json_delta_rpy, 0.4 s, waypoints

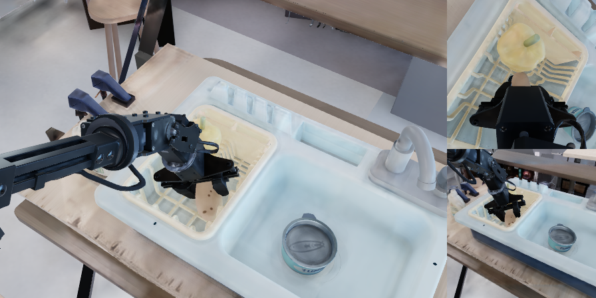R 310 3 63, 35 -13 -93, 51 -81 30, 29. Camera 35 -209 575, 52 35 -78, 56 -83 0

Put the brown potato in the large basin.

{"arm": {"position": {"x": 0.0, "y": 3.3, "z": 58.3}, "rotation": {"roll": 0.5, "pitch": -0.4, "yaw": 0.5}, "grip": 0.00}}
